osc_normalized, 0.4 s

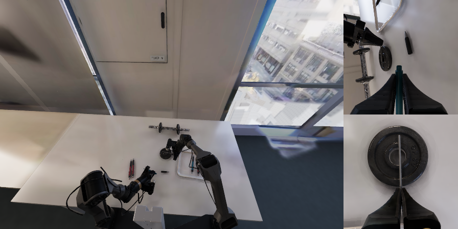R 407 -33 21, 2 32 -95, 99 -15 -4, 1. L 233 94 69, 71 -45 -54, -52 18 -83, 9. Camera -100 -42 952, 71 4 -71, 6 -100 1

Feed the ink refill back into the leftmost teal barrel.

[-0.013, -0.001, 0.139, 0.001, 0.008, 0.000, 1.00, 0.000, 0.000, 0.000, 0.000, 0.000, 0.000, 1.00]
